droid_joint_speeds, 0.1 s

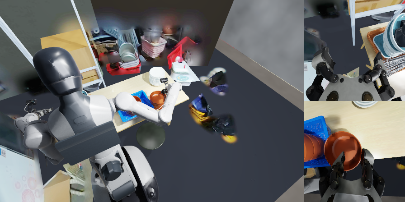R joints -135 -47 157 -85 -16 -38 62, 182 -678 181, 58 3 -82, -14 -98 -14, 48. L joints 84 -85 -117 -118 61 -34 -69, 453 342 238, 79 -22 -58, -26 -96 1, 121. Camera -562 -146 1254, 53 -28 -80, -47 -88 0

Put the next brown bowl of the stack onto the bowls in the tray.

[0.06, 0.03, -0.05, 0.16, -0.09, -0.08, -0.10, 0.60, 0.00, 0.00, 0.00, 0.00, 0.00, 0.00, 0.00, 0.00]
